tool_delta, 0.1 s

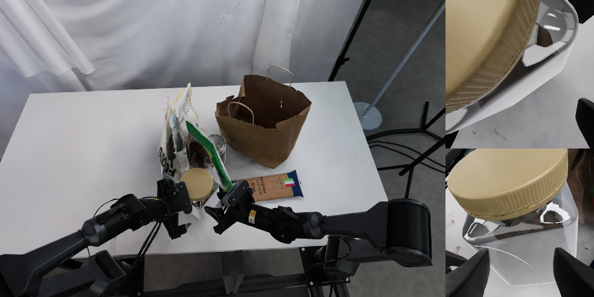R -37 753 263, -78 47 42, 57 26 78, 54. L -139 780 259, 34 88 34, 30 24 -92, 100. Camera 905, -2 86 51, 100 2 0

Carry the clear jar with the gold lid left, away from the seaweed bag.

R543490494501509502499 L531497475502511509500
